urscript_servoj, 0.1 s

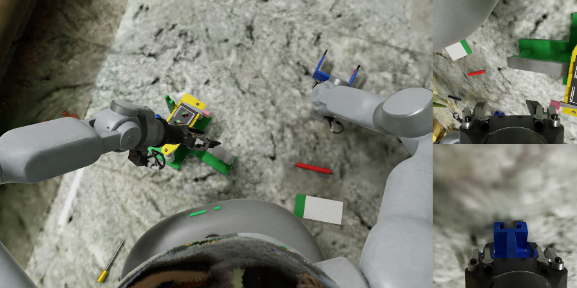R joints -3 54 -93 47 -32 -9 -25, 532 -475 22, 39 -32 -86, 63 78 0, 52. L joints -20 -53 94 -96 76 -17 -5, 380 -40 250, 0 -67 -75, 68 54 -49, 66. Camera 115 -5 1261, 24 -5 -97, -20 -98 0
servoj([-0.0534, 0.9450, -1.6318, 0.8259, -0.5568, -0.1656, -0.4285]) # right
rq_move(118) # right
servoj([-0.3405, -0.9210, 1.6396, -1.6697, 1.3202, -0.2974, -0.0899]) # left
rq_move(80) # left

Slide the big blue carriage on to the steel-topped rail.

servoj([0.0253, 0.8727, -1.6450, 0.9616, -0.5790, -0.1919, -0.4817]) # right
rq_move(225) # right
rq_move(81) # left
